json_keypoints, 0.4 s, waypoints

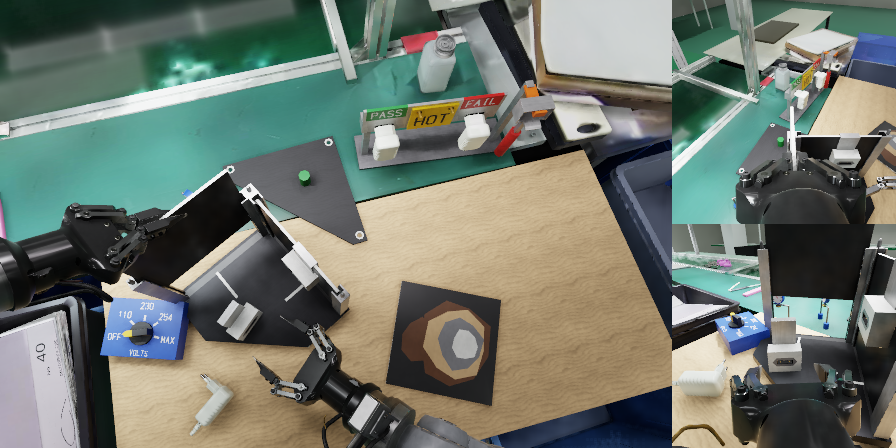R 361 222 65, 31 85 -42, 94 -34 0, 73. L 476 342 268, 63 -45 -63, -57 -82 1, 5. Camera 363 114 768, 28 7 -96, 23 -97 0
{"right": {"points": [323.5, 119.8, 115.5, 317.3, 237.9, 64.7, 404.5, 205.9, 64.6]}, "left": {"points": [400.5, 396.1, 343.8, 469.1, 331.7, 268.3, 483.4, 352.3, 268.0]}}

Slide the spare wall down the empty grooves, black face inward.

{"right": {"points": [323.6, 119.8, 115.3, 316.5, 238.1, 64.5, 404.9, 205.9, 64.3]}, "left": {"points": [400.2, 395.5, 282.2, 469.5, 332.5, 206.4, 482.1, 350.5, 206.1]}}
